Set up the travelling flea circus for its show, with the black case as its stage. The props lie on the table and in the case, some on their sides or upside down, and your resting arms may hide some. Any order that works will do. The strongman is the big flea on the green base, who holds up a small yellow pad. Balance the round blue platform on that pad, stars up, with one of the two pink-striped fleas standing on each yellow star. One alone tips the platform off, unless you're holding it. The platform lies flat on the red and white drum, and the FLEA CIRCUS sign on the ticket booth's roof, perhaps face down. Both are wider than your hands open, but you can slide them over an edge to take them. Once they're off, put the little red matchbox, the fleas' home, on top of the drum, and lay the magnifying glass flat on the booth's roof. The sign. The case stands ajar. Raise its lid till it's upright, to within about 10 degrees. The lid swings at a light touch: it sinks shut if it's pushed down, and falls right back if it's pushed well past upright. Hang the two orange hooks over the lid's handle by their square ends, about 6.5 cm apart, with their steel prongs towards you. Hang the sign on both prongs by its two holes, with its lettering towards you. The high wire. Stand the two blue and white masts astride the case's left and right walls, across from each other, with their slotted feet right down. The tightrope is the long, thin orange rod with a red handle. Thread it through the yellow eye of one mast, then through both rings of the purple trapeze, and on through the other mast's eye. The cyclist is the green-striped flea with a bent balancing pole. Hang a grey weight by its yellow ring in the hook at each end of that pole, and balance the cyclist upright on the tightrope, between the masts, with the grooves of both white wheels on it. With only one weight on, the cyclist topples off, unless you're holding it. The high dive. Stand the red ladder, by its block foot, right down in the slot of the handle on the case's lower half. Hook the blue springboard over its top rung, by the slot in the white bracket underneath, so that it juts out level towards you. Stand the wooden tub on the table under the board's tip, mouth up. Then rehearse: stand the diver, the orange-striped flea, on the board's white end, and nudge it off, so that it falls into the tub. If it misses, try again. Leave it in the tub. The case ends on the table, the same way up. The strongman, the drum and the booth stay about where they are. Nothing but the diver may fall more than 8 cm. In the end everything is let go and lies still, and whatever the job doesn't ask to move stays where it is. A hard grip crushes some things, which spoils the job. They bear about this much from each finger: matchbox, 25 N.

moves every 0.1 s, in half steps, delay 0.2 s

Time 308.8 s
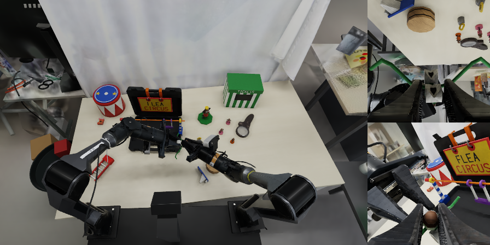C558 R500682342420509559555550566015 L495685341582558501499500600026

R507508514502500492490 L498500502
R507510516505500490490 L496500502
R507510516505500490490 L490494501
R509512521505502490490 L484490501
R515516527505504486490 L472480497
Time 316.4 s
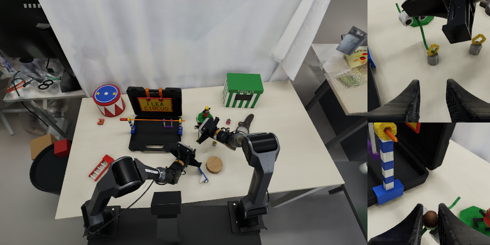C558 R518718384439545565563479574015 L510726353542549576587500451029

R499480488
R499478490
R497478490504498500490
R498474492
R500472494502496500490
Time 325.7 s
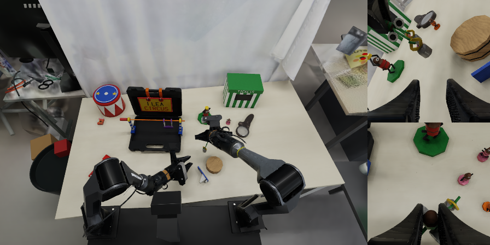C558 R533704363500582557600495508015 L507717334571534561527567431029

R492488500
R494490500
R494490500
R494492500
R496494500
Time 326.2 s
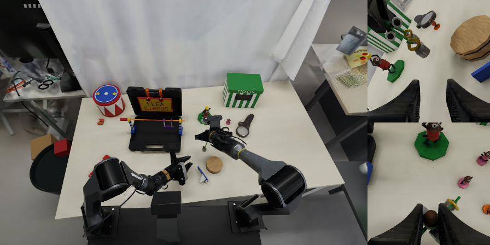C558 R532703364499580560600495509015 L507717334571534561527567431029

R498496500
hold
hold
hold
hold
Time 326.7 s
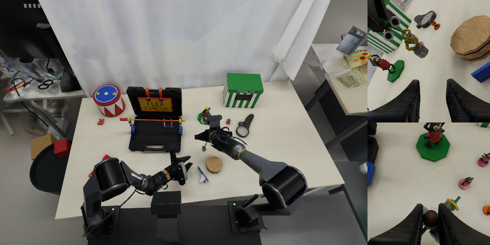C558 R532702363498580560599495509015 L507717334571534561527567431029

R490492499502496502490 L484496503496496496500
R480486499502494502490 L468492506492492494500
R466476498504490502490 L441486509489486489500
R454468500504486504490 L427482510487482487500
R450462497504486504490 L419480512485480485500
R452462495504486502490 L417478512483480485500
R454464496504486502490 L417478514483480483500
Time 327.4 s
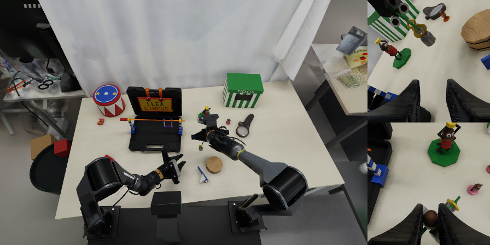C558 R526699363492578562599497516015 L497715336567535565537561430029

R456464496502486502490 L417480512483480485500
R468474496502490502490 L440488507487486489500
R468474496502490500490 L440490507487486489500
R464472496502490500490 L432490506485486489500
R458466496502488502490 L419488508483482489500
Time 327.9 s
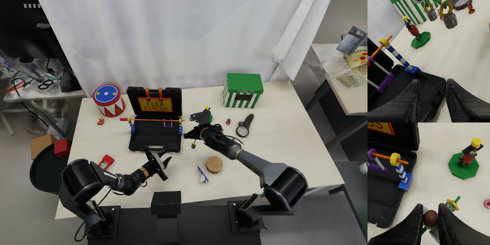C558 R516692363484576564597499526015 L481710339561534571553549431029

R468476496500490502490 L440494505484488493500
R466480496500490500490 L440496505484486493500
R462478496500490500490 L432494506482484491500
R456474496500488500490 L419490508481482489500
R466482496500490500490 L440496503484488491500
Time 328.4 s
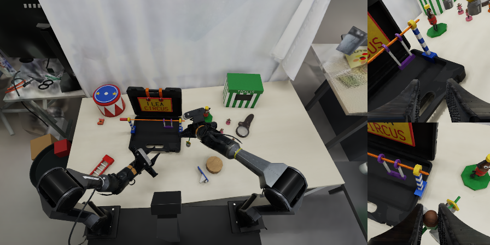C558 R508685362477573564594500534015 L467705341556535575565538434029

R466482496500490500490 L440496503484488493500
R462480496500488500490 L432494504482486491500
R454476496500486500490 L419490508481482489500
R464482496500488500490 L442496503484488493500
R464482496500488500490 L440494505484486493500
